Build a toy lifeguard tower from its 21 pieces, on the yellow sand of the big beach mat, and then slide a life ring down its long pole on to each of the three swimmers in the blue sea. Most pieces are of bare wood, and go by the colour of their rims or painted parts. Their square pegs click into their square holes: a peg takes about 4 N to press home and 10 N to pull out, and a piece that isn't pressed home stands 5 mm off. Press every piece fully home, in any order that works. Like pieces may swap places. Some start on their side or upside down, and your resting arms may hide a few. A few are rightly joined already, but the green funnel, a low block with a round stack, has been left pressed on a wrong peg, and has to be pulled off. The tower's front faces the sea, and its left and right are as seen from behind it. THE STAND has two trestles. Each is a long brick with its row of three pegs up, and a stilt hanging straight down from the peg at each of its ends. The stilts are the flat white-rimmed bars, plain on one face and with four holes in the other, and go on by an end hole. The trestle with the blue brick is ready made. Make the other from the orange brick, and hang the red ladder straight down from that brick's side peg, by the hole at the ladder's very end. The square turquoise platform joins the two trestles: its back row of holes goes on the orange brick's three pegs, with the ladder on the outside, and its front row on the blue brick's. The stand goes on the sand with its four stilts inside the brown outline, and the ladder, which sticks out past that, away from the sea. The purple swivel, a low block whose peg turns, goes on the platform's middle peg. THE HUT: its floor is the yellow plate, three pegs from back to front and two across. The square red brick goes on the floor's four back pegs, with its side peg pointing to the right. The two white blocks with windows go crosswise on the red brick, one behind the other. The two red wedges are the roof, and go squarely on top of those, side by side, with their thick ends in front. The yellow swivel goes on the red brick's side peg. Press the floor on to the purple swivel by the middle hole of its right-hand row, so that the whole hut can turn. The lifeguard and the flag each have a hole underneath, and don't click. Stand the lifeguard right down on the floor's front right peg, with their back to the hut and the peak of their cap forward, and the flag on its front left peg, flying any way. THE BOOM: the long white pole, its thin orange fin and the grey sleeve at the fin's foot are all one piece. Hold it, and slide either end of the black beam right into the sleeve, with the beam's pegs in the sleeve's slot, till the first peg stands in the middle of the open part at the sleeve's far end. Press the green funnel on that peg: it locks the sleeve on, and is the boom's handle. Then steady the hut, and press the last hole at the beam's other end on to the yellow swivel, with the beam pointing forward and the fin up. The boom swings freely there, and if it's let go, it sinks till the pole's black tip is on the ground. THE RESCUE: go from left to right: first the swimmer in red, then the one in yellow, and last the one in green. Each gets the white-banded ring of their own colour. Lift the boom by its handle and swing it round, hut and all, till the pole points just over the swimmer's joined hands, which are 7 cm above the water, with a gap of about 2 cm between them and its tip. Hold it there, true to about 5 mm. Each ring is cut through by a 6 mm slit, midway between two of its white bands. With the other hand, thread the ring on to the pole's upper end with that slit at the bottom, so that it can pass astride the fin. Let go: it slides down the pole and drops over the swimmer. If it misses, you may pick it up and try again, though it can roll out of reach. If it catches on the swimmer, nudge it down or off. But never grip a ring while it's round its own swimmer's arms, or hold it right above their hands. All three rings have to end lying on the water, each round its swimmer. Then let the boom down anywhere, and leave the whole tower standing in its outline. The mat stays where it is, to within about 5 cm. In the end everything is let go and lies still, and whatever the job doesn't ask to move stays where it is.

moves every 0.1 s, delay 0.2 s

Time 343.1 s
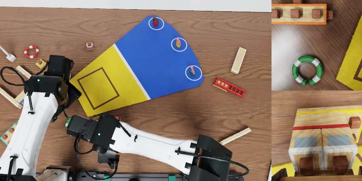C569 R482700292500596527400498504063 L440694312480597513565503576080

R499466524496541534490
R505471522492545534490
R505471521489546535490
R506469520486547537490
R507466520484546538490
